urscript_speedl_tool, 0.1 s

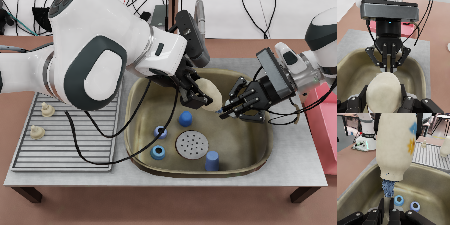R 142 599 405, -83 52 -18, -28 -12 95, 12. L 79 497 394, 65 75 13, 20 -1 -98, 55. Camera 873, 0 83 56, 100 0 0

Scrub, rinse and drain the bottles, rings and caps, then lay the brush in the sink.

speedl(in_tool([0.050, 0.005, -0.002, 0.00, 0.00, 0.00]), a=5) # right
rq_move(255) # right
speedl(in_tool([0.000, 0.000, 0.000, 0.00, 0.00, 0.00]), a=5) # left
rq_move(211) # left
